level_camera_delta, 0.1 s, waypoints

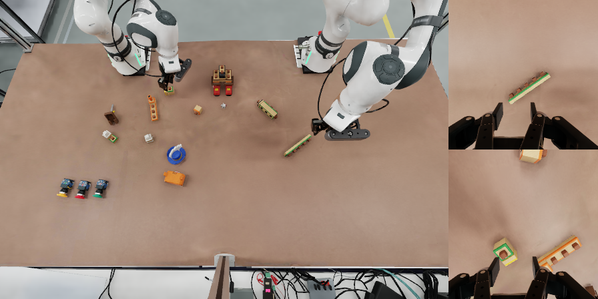R -299 840 639, -24 97 -6, -35 -15 -92, 54. L 361 725 325, -1 100 0, -100 -1 -2, 46. Camera 928, -2 94 33, 100 2 0

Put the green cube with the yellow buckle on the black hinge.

R499500519507480499499 L500500498500500500499
